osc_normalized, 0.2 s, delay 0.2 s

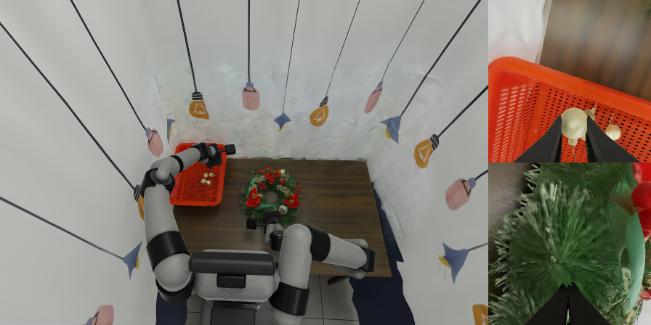R 328 -121 44, 67 11 -73, 73 4 68, 0. L 550 124 140, 26 -20 -95, -94 -26 -20, 19. Camera -106 -37 1244, 51 3 -86, 4 -100 -1

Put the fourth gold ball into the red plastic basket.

[0.000, 0.000, 0.000, 0.000, 0.008, 0.000, 1.00, 0.020, 0.158, -0.020, 0.039, 0.003, -0.038, 0.90]
